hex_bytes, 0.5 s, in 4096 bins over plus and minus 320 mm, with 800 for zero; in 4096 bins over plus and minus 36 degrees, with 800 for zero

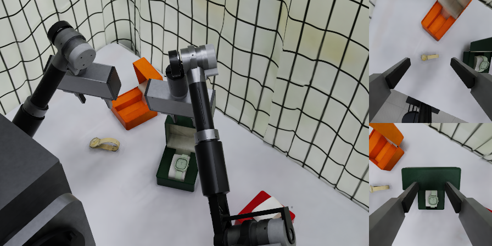R 1 931 758, 7 96 28, 97 0 -23, 41. L -221 894 789, 7 97 25, 97 0 -25, 64. Camera 1092, 0 78 63, 100 0 0

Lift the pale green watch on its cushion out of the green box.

7888037BA7FF7FF80482A80080080080080080037E
